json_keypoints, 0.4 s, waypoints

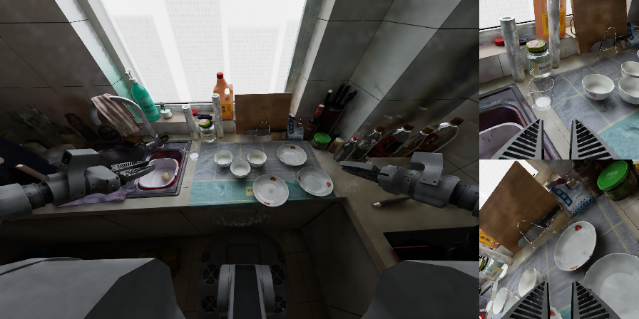R 377 -381 226, 74 41 -53, -10 -71 -69, 26. L 375 381 227, 74 -41 -53, -48 -88 0, 31. Base. Head 0 49. Camera 50 25 651, 65 0 -76, 1 -100 0
{"right": {"points": [288.2, -430.3, 290.0, 379.3, -364.4, 242.1, 374.5, -397.3, 210.0]}, "left": {"points": [286.1, 430.2, 290.4, 362.9, 359.1, 226.4, 387.5, 403.8, 226.6]}, "base": [0.0, 0.0, 0.000], "head": [0.000, 0.861]}

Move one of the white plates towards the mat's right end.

{"right": {"points": [275.8, -424.7, 221.4, 378.9, -382.6, 171.1, 360.7, -405.8, 135.6]}, "left": {"points": [286.1, 430.3, 290.2, 362.6, 358.6, 226.2, 387.9, 404.5, 226.4]}, "base": [0.1, 0.0, 0.000]}
